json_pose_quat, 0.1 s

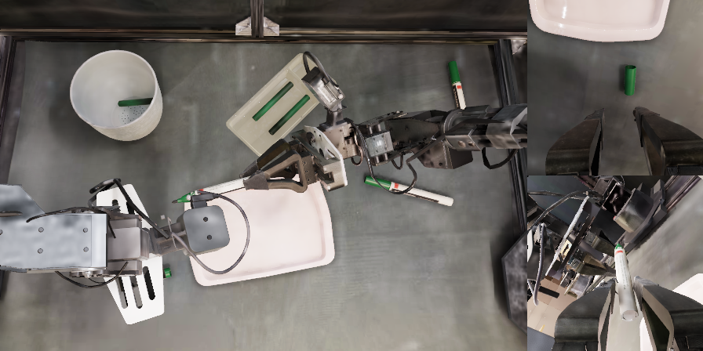R 138 7 129, -32 95 3, 54 21 -82, 13. L 34 145 97, -1 0 -100, -95 -31 1, 25. Camera -3 -5 703, 25 -1 -97, 1 -100 1
{"right": {"position": [0.138, 0.007, 0.129], "rotation": [0.712, -0.619, -0.316, -0.103], "gripper": 0.013}, "left": {"position": [0.034, 0.145, 0.097], "rotation": [0.002, 0.809, -0.588, -0.003], "gripper": 0.025}}

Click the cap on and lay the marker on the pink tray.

{"right": {"position": [0.135, 0.006, 0.127], "rotation": [0.711, -0.621, -0.316, -0.100], "gripper": 0.000}, "left": {"position": [0.024, 0.153, 0.074], "rotation": [0.001, 0.806, -0.591, -0.006], "gripper": 0.026}}
